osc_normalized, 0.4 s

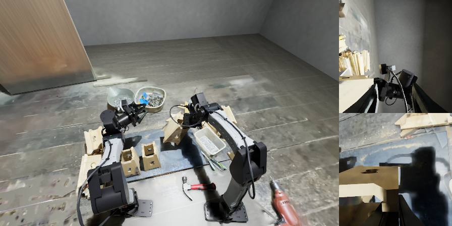R 382 -23 208, 31 42 -85, 20 -90 -38, 12. L 377 193 330, 65 -76 7, -7 3 100, 45. Camera -121 55 862, 67 1 -75, 4 -100 2

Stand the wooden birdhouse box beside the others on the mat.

[-0.255, 0.151, -0.068, -0.388, -0.054, 0.014, 1.00, 0.000, 0.000, -0.003, -0.004, 0.006, -0.005, 0.07]
